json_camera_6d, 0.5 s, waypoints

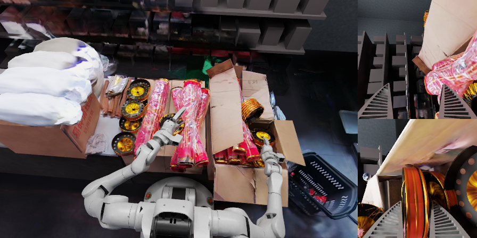R 602 169 1504, 19 -37 91, -11 91 40, 55. L 22 -21 1230, 53 -57 63, -11 69 72, 99. Camera 1572, 1 -57 -82
{"right": {"position": [0.602, 0.169, 1.504], "rotation": [0.975, 0.180, -0.133, -0.113, 0.910, 0.400], "gripper": 0.055}, "left": {"position": [0.022, -0.021, 1.230], "rotation": [0.843, 0.449, -0.297, -0.115, 0.689, 0.715], "gripper": 0.099}}

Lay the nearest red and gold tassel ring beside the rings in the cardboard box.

{"right": {"position": [0.603, 0.169, 1.504], "rotation": [0.975, 0.179, -0.132, -0.113, 0.909, 0.402], "gripper": 0.108}, "left": {"position": [0.022, -0.021, 1.229], "rotation": [0.838, 0.455, -0.302, -0.114, 0.688, 0.717], "gripper": 0.101}}
